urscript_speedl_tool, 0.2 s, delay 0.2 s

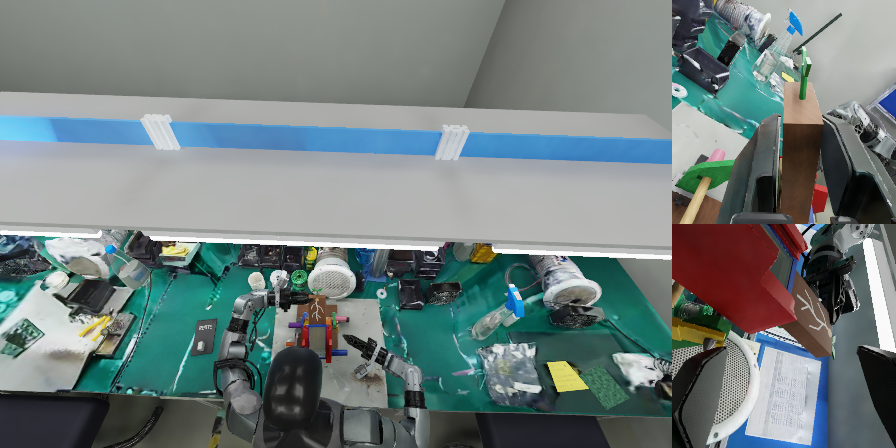R 56 901 284, -88 1 48, -15 -95 -26, 71. L -69 840 387, 100 0 3, 2 -61 -79, 21. Camera 1090, 2 76 64, 100 -2 0

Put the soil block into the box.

speedl(in_tool([0.000, 0.000, 0.000, 0.00, 0.00, 0.00]), a=5) # right
rq_move(31) # right
speedl(in_tool([-0.056, -0.001, 0.000, 0.00, 0.00, 0.00]), a=5) # left
rq_move(255) # left
